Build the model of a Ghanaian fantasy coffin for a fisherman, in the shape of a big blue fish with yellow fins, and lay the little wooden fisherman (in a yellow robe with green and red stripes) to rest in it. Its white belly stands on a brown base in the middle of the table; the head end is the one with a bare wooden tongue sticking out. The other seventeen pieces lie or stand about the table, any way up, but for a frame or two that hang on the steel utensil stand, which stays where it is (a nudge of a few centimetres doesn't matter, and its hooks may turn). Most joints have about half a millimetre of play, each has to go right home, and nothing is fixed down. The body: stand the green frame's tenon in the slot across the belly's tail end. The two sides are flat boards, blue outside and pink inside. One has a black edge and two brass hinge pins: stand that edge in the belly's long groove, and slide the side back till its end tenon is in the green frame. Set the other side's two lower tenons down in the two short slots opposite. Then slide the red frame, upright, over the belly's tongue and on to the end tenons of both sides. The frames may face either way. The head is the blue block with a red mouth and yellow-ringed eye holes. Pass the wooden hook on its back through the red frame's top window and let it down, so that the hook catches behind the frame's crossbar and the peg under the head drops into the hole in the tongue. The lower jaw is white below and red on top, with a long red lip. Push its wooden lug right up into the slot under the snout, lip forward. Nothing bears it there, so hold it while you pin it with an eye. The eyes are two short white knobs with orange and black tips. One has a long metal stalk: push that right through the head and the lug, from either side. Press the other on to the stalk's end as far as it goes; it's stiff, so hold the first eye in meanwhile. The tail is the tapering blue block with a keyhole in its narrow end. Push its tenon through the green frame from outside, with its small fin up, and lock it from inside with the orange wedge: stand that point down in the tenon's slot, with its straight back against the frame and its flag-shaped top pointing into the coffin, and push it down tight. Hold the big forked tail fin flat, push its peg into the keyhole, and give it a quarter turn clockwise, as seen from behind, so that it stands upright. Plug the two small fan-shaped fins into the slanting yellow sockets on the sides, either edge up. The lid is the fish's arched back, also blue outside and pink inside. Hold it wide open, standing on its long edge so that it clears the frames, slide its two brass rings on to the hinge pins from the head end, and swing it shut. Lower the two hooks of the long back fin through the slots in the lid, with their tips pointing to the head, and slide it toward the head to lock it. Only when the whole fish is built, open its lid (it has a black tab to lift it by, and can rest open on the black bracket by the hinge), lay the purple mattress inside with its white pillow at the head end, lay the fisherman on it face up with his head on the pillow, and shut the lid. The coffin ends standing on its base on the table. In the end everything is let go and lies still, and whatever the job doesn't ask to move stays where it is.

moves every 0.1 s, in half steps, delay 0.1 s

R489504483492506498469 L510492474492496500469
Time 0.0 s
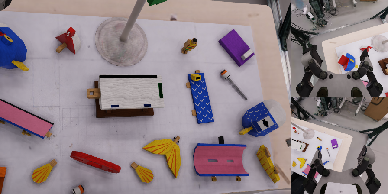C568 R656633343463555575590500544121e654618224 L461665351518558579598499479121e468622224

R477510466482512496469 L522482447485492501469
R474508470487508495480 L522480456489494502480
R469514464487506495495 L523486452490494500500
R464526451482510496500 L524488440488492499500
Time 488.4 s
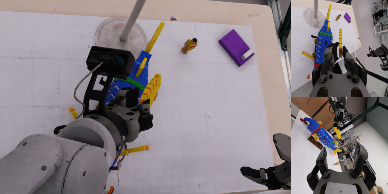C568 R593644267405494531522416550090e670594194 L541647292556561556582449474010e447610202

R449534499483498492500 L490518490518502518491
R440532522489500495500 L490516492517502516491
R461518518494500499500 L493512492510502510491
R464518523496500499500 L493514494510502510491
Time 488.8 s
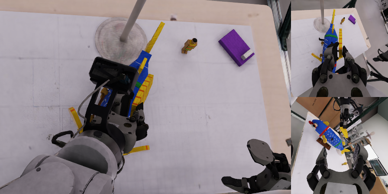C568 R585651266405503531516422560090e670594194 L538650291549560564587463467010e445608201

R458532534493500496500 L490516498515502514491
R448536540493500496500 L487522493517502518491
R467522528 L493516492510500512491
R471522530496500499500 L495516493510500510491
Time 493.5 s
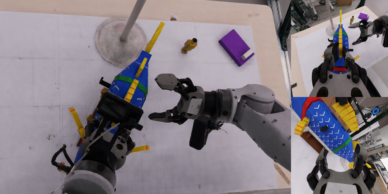C568 R552680304401511503494429570090e637625242 L534662290535550579592499460010e447609198

L500498502497500503491
L499498504
L499494504
L499496504
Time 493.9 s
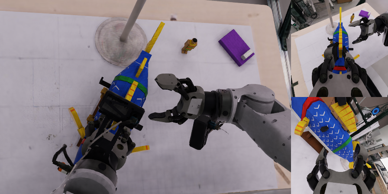C568 R552680304401511503494429570090e637625242 L534662289534552578592500460010e447609199

L500504502
L498512502
L498514502
L500516502
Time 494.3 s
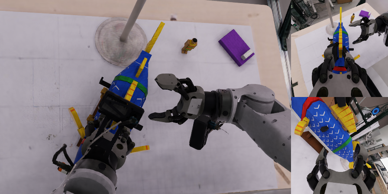C568 R552680304401511503494429570090e637625242 L534664290534552578592500460010e447609199

L500512500
L498512500
L500512500
L500510500
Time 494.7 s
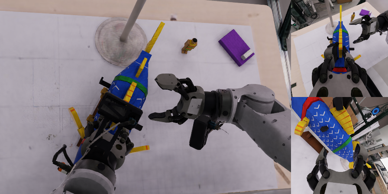C568 R552680304401511503494429570090e637625242 L534666290534552578592500460010e448610199

L498506500
L498506500
L498506500
L498506500
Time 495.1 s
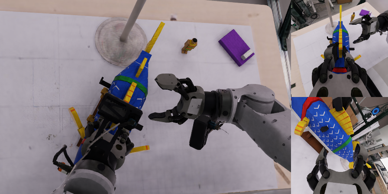C568 R552680304401511503494429570090e637625242 L534666290534551579592500460010e448610199

L498506500
L498506500
L498506500
L498506500
L498506500
L498506500
L498506500
L498506500
L498506500
L498504500
L498504498500500500491
L498504498
L498504498
L495504493
L492504488
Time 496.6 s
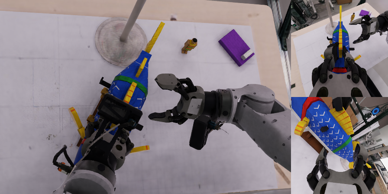C568 R552680304401511503494429570090e637625242 L534666290534551579592500460010e448610198

L491504484
L491504484
L494504490
L495504495
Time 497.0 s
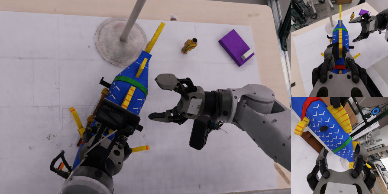C568 R552680304401511503494429570090e637625242 L533666287535551579592500460010e447609197

L497504497
L497504497
L496504499
L496504499
L496504499
L496504499
L496504499
L496504499
L498504498
L498504498
L498504498
L497504495
L495504493
L497504495
L498504498
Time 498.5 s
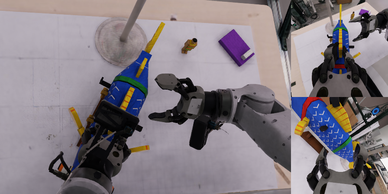C568 R552680304401511503494429570090e637624242 L533666287535551579592500460010e447608197

L498504498
L498504498
L498504498
L498504498
L498504498
L498504498
L498504498
L498504498
L498504498
L498504498
L498504498
Re521486517 L498504498
Re537472537 L498504498
R507508497e540462550 L498504498
R509510496501498494500e535460553 L498504498
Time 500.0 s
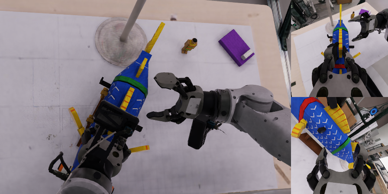C568 R551679304401509505497429571090e640622246 L533666287535551579592500460010e447608197

R507508495501498494500e523468542 L498504498
R505506495501496496500 L498504498
L498504498
L498504498
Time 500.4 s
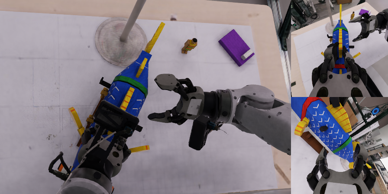C568 R552680303401511504494429570090e644616253 L533666287535551579592500460010e447608197

L498504498
L498504498
L498504498
L498504498
L498504498
L498504498
L498504498
L498504498
L498504498
L498504498
L498504498498500500516
L498504498498500500516
L498502500500500500512
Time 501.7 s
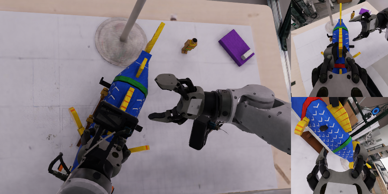C568 R552680303401512504494429570090e644616253 L533667286535551578592499460012e447608197

L505488505
L505488505
L505488507
L505488507
R500492498494504499460 L501480496
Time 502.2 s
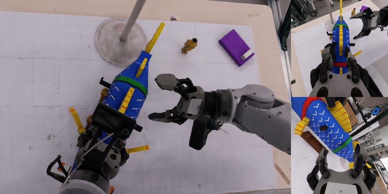C568 R552680303401512504494429570090e645616253 L532668285534553578592499460024e446608196

R501484496491508496460 L497474487
R502480490489508495460 L494470480
R505480489488508497468 L494470480
R505480489486510497480 L494470480
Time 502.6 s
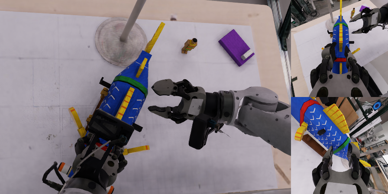C568 R551677303401514508497434575041e650615250 L530666281534553577592499460024e444605194

R505480487485512495492 L494470482
R504474480481514494500 L493468478
R504472474477516495500 L491464476
R505472470473518494500 L485460464
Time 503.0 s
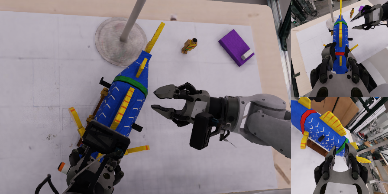C568 R552673301403519515501443582027e656612246 L528663277534553577592499460024e441601192

R505476466471518492500 L483456457
R504480464473518492500 L491468474
R504484464473520492500 L501482496
R502492464471520492500 L505486507e507502487
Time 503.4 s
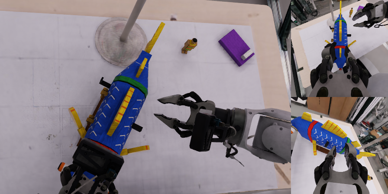C568 R552669296407528524511460591027e664608239 L525658269534553577592499460024e436593190

R502496464471520494500 L504486509e507502485
R503504466471520494500 L505488507
R503510466471520492500 L505488507
R502512472475518492500 L505488507
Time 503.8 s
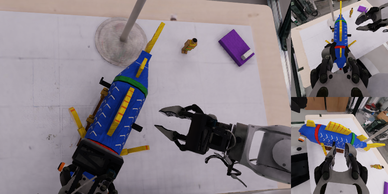C568 R553669289414540532526481595027e667605234 L524658269534553577592500460024e436593188

R499512477480514496500 L505486507
R500512484484510497500 L504486509
R498508489488506497500 L504486509
R497506493490506498500 L505488507e506502489
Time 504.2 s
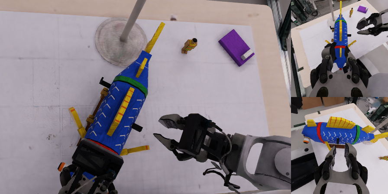C568 R553672285419548533535493594027e668606232 L524658269534553577592499460024e436593188

R499508494490508498500 L507488508e507502487
R498510491490508498500 L505488507
R498512491490506498500 L504488509
R499506494494504499500 L505488507
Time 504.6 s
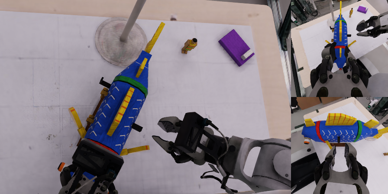C568 R553675284422552534540499592027e667606231 L525657269534553577592499460024e437593186

L505488507
L505488507
L504488509
L504488509
L505490507
L505490505
L505490505
L503490505
L503490507
L503490507
L503492505
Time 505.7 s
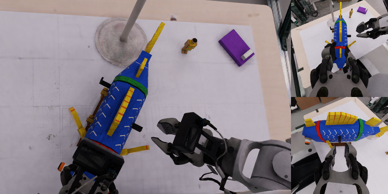C568 R553675284423553534541501591027e667607230 L525657269534553578592499460024e437593186

L503492505
L503492505
L503492505
L503492505
L503494505
L501496504
L502496502
L502496502
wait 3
R489508504
R478516507
